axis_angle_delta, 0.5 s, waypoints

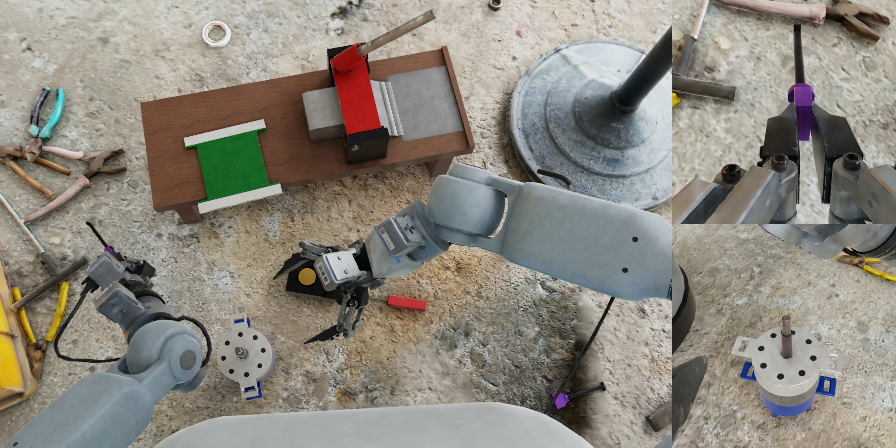R 267 64 261, -32 79 -53, 92 39 3, 101. L 402 366 112, 65 46 -61, 65 -74 14, 8. Camera 104 7 1197, 29 -2 -96, -5 -100 0

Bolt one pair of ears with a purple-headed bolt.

right position: 3.2 3.3 0.7; rotation: -0.32 -0.13 0.94 23.8; gripper: 10.1
left position: -1.6 -2.7 9.9; rotation: -0.78 0.38 0.50 27.8; gripper: 0.0
